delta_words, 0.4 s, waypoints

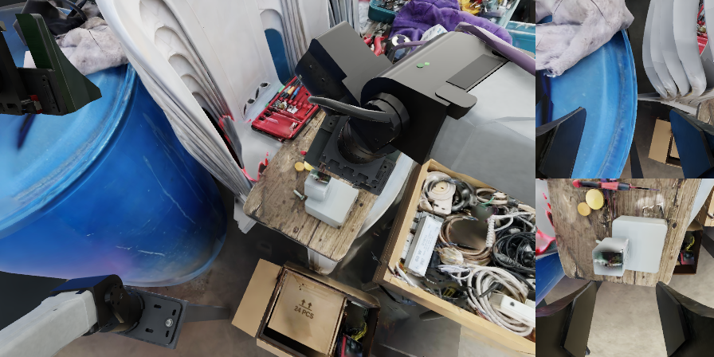R 75 404 207, 5 92 40, 87 16 -47, 61. L -313 253 282, 16 57 80, 98 0 -19, 87. Camera 558, -9 89 44, 99 10 0

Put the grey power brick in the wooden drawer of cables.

R left 30 down 37 away 16 tipnear 2 tipright 3 close 1
